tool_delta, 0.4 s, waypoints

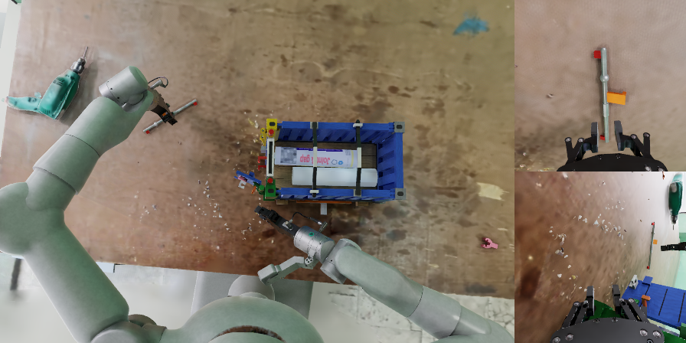R 14 1081 16, -68 61 40, -43 -78 46, 24. L -245 1094 297, 14 99 6, -53 2 85, 21. Camera 1150, 0 99 12, 100 0 0

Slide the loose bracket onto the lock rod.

R426418396543491497501 L469436383525458508501
